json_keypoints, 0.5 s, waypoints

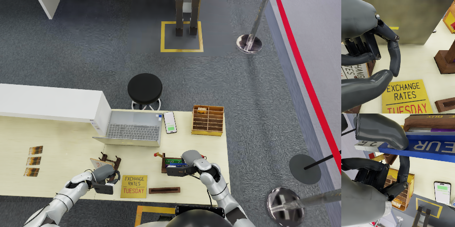R 391 -6 227, -5 23 -97, 100 7 -3, 7, tips 64 101 103, 63 113 139, 46 91 76, 21 106 83, 1 113 79. L 293 324 207, -20 -59 -78, -91 41 -7, 0, tips 58 -117 75, 55 -127 120, 32 -104 59, 13 -114 66, -8 -116 61. Camera 71 36 1385, 47 3 -88, 6 -100 0
{"right": {"points": [396.8, -33.2, 344.0, 378.0, -6.9, 227.6, 404.8, -4.9, 226.8], "thumb": [64.0, 100.7, 103.1], "index": [62.8, 113.1, 139.1], "middle": [45.8, 90.6, 75.6], "ring": [20.7, 105.8, 83.2], "little": [1.1, 113.3, 78.8]}, "left": {"points": [317.5, 394.7, 301.4, 284.1, 328.3, 206.7, 302.3, 320.1, 208.2], "thumb": [58.0, -116.9, 75.1], "index": [54.8, -127.1, 119.9], "middle": [31.9, -103.6, 59.1], "ring": [12.9, -113.7, 66.1], "little": [-8.3, -115.6, 61.1]}}

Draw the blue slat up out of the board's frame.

{"right": {"points": [364.5, -40.9, 275.2, 351.0, -16.5, 158.1, 370.9, -14.7, 157.9], "thumb": [64.2, 100.5, 103.9]}, "left": {"points": [317.6, 394.5, 301.5, 284.1, 328.1, 206.8, 302.3, 319.9, 208.2], "thumb": [58.0, -116.9, 75.9], "index": [54.7, -126.5, 119.6]}}
